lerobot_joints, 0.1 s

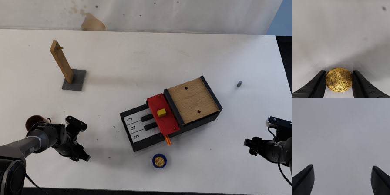R joints -24 66 -33 1 45 -3, 206 -363 119, 28 -10 -96, -31 -95 1, 70. L joints -7 92 -30 -5 29 26, 210 276 12, 2 -1 -100, -45 -90 0, 33. Camera -7 6 875, 46 2 -89, 3 -100 0
{"right_j1.pos": -24.3, "right_j2.pos": 66.4, "right_j3.pos": -32.8, "right_j4.pos": 1.2, "right_j5.pos": 44.8, "right_j6.pos": -2.6, "right_grip.pos": 70, "left_j1.pos": -7.1, "left_j2.pos": 92.4, "left_j3.pos": -29.8, "left_j4.pos": -5.1, "left_j5.pos": 29.3, "left_j6.pos": 25.7, "left_grip.pos": 33}

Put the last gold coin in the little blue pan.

{"right_j1.pos": -24.3, "right_j2.pos": 66.4, "right_j3.pos": -32.8, "right_j4.pos": 1.2, "right_j5.pos": 44.8, "right_j6.pos": -2.6, "right_grip.pos": 70, "left_j1.pos": -8.7, "left_j2.pos": 91.0, "left_j3.pos": -30.9, "left_j4.pos": -3.8, "left_j5.pos": 32.8, "left_j6.pos": 23.1, "left_grip.pos": 27}
